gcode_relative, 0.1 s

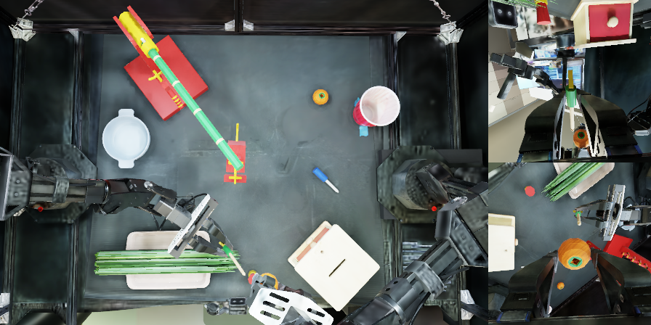R -185 -54 322, 17 33 -93, 44 82 37, 42. L -149 25 170, -56 -80 -24, 81 -58 6, 11. Camera -6 4 1005, 6 -2 -100, 0 -100 2

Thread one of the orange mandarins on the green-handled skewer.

T1 G91 G1 X0.1 Y0.3 Z-0.2 A0.0 B0.0 C0.0 S0.0
T2 G91 G1 X-1.7 Y-2.2 Z0.1 A0.0 B0.6 C0.5 S0.0
